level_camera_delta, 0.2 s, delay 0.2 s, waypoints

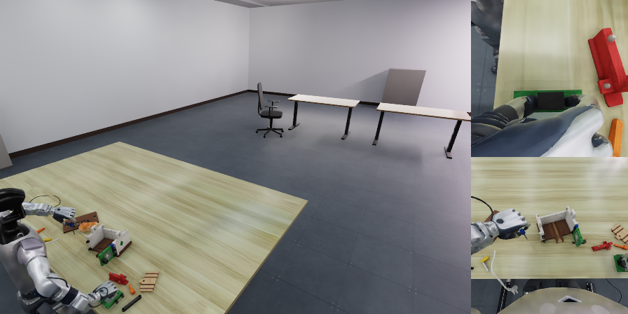R -607 1066 832, -36 85 39, 53 -16 83, 23, tips -5 78 133, -2 115 132, -11 81 87, -26 81 86, -39 85 77. L -920 920 1147, 12 99 4, 96 -13 25, 15, tips 4 82 131, 2 112 132, 12 82 88, 27 82 88, 40 85 79. Camera 1109, 0 41 91, 100 0 0

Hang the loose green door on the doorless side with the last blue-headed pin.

R506496499501503498477t500500500i500499500m500500500r500500500 L501500499500501501485t500500500r500500500l500500500
